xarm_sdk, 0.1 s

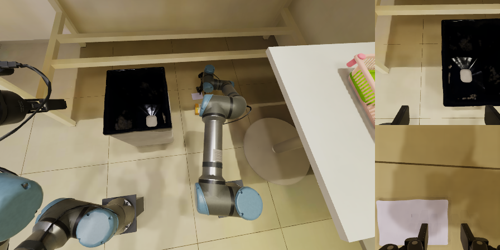R 840 -321 -678, 0 1 -100, 7 -100 -1, 42. L 373 345 80, 49 0 -87, 0 -100 -1, 88. Camera 112 -12 512, 34 -10 -93, -13 -99 6
right.set_servo_cartesian([840.2, -320.6, -678.2, -179.6, 0.0, 3.8])
right.set_gripper_position(404)
left.set_servo_cartesian([372.9, 344.8, 80.0, -179.6, -29.7, -0.3])
left.set_gripper_position(850)

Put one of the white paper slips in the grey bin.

right.set_servo_cartesian([838.5, -320.4, -700.9, -179.5, 0.2, 3.8])
right.set_gripper_position(366)
